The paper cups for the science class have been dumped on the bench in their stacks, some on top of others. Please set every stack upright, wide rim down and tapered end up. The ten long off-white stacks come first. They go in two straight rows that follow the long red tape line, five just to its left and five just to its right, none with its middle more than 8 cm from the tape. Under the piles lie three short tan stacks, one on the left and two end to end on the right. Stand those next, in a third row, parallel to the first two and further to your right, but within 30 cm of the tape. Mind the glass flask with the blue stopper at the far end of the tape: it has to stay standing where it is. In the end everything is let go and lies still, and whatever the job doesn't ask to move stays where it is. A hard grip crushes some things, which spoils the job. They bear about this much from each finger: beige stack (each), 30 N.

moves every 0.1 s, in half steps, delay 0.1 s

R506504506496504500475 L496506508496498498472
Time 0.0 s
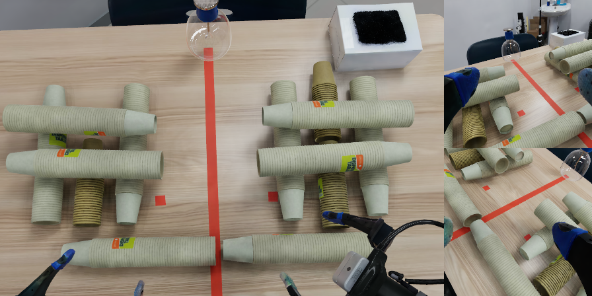C572 R528656266429539559560489579095e567618183 L464648258540492592592507461095e447617170

R509510513494510500475 L489512513490494497472
R522518529488522499487 L476524531482488493484
R532526542480532499500e521504521 L467530546475482488500
R547536555470542502500e532506534 L456540564467478486500
R551544555462544504500 L450544571461476484500
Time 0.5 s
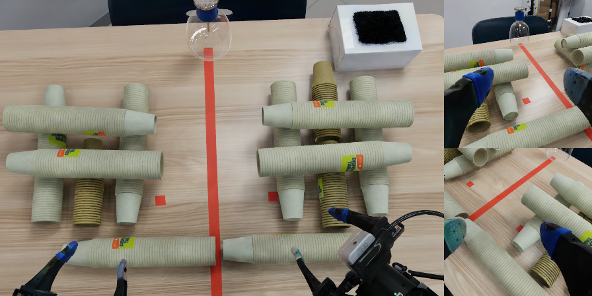C572 R533660272440546566574499567071e567621186 L458655265530507595595497470068e448621172

R555544559461550510500 L448542573461476482500
R553536557461550514500 L450536571461478480500
R551534551459548520500e499534552 L450534567459478476500
R547530547461548524500 L450530565459480474500
R546528541462546526500 L452528561460480468500
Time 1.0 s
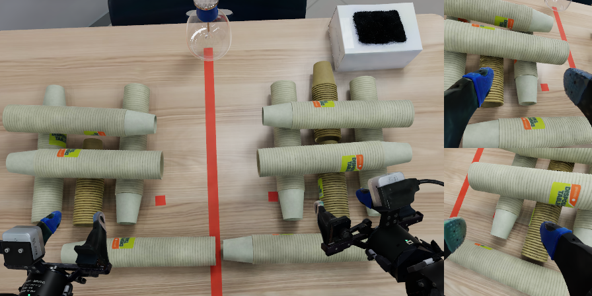C572 R547670286462565566593528525071e569628197 L446668280516542589596471497068e447631183

R544524539462546530500 L451528557458478463500
R542520535464546532500 L455520549458476459500
R540518532466546534500 L457514546460476458500
R536516528468546538500 L462510540465474454500
R535514526468548540500 L462508536467472452500
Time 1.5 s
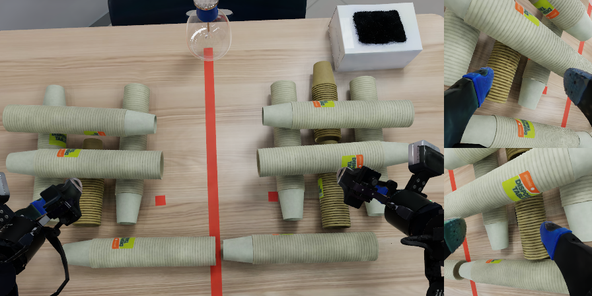C572 R557675294466576556581554476071e567634210 L436676289519569570576445533068e440638201

R531512524470548540500 L466504532469470452500
R529510522469546542500 L468502528471468452500
R527510520469546542500 L470500526473464450500
R527508520471548542500e479508551 L473500522471462450500
R523506517476542539500e479506547 L477498521475466454500
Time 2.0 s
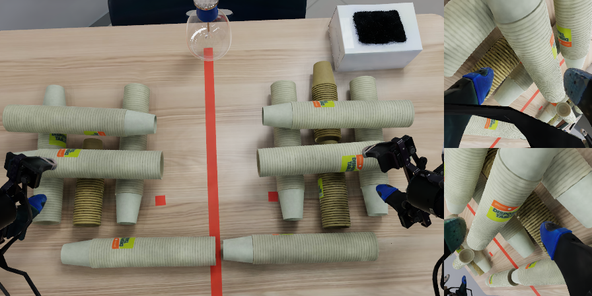C572 R564678299460577550540563434071e566636222 L429679294534576555534435569068e436638217

R517506515478538537500 L479496519478470461500
R512504509484526525500 L483496513486478473500e502494540
R506502504489516517500 L487496509491486483500e506498528
R504500502496508508500 L498498508497492490500
L506502502498498494500
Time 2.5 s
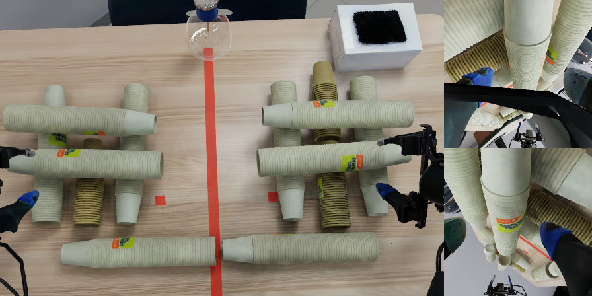C572 R567679301454574549508558419071e564636229 L424678297542574552503442581068e434636226

L504504500
L502504498
L502504498
L502504498
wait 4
R494510506 L508512508
R487522513500502502500 L515522515
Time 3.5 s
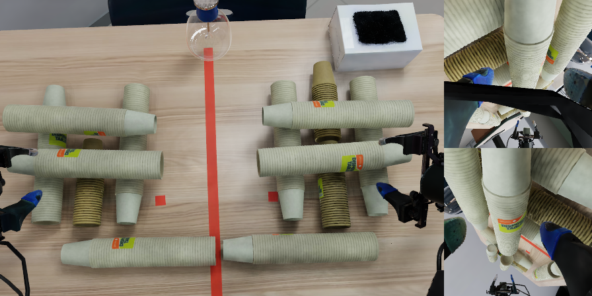C572 R568679301454574549506558419071e563636230 L424679297543574552501442582068e435636228

R473538524 L526538528
R462552530498502502500 L534548536
R467542524 L530538532
R475528517 L523522525
R489514509500498500469e485500517 L509508517502500502472
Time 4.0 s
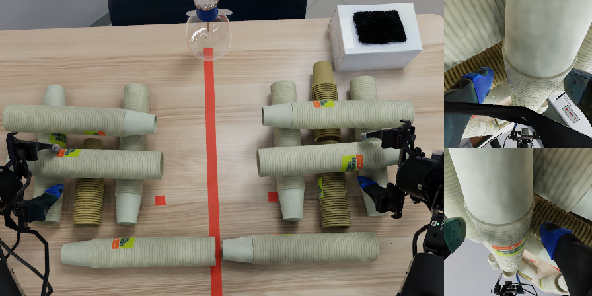C572 R563688306455574550503557418071e559636235 L430689302543574551500443582068e438636233

R492506504500498500469e485502511 L502500508502500502472
R494498504502500502481 L500498504500502502484
R496500500500500502490 L500500500500502502490
R496502500500500502490 L500500502500500502490
R494502500500498502490 L498502500500500502490
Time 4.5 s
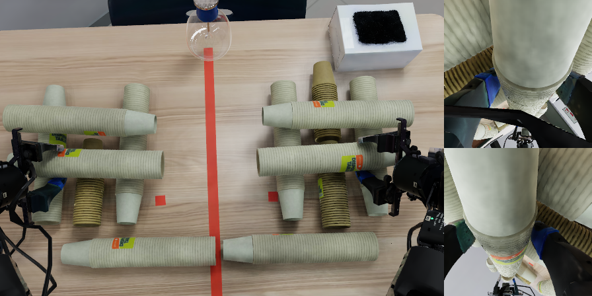C572 R562689307455574550504558418051e557637237 L431689304543574552501442582051e439636235

R496488500 L500490500
R496476500 L500478500
R498458506504500496490 L500460504504500502490
R495448512510500493490 L502452506506498504490
R491458514510498493490 L502460508508498504490e517510491
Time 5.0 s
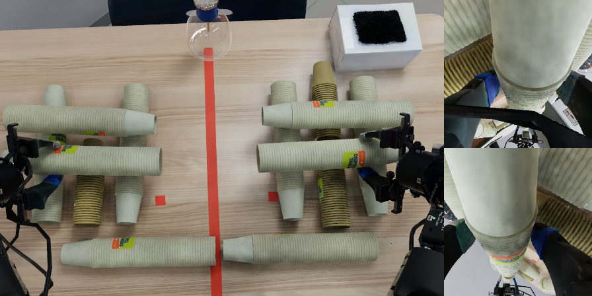C572 R562684308456574551504558419051e557637236 L430684305540575552501442582051e439636234

R491474512508498492490 L506474508508500504490e518508497
R496488506504498496490 L508490504
R496496502 L508494502
Re492502504
Re492502504
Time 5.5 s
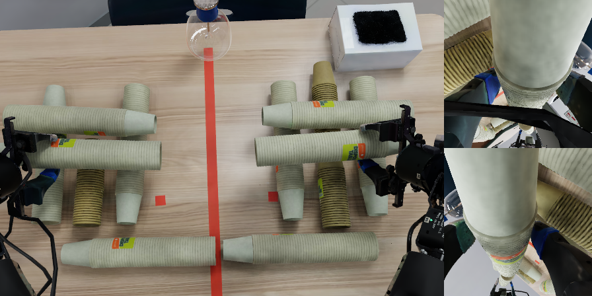C572 R561679310458574553507561421051e556638235 L431680306538575555503440580051e441638233

R498496502
R500494504
hold
hold
hold
hold
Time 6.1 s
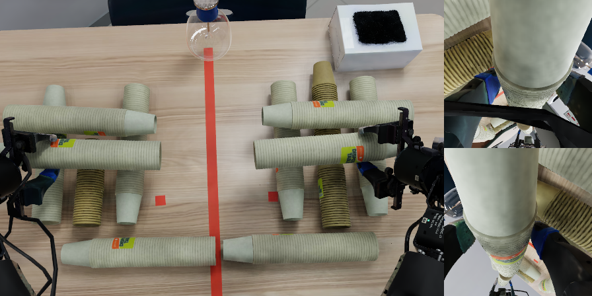C572 R560680309458574553507560421051e555638235 L430680306538575555503440580051e441638233

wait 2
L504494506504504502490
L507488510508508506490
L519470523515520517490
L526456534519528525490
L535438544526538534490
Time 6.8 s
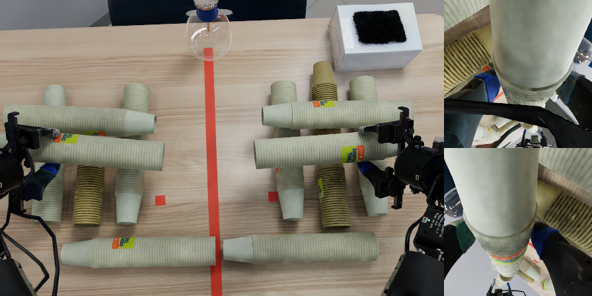C572 R560680309458574553507561421051e555638235 L433676308537574556513436575051e441638233

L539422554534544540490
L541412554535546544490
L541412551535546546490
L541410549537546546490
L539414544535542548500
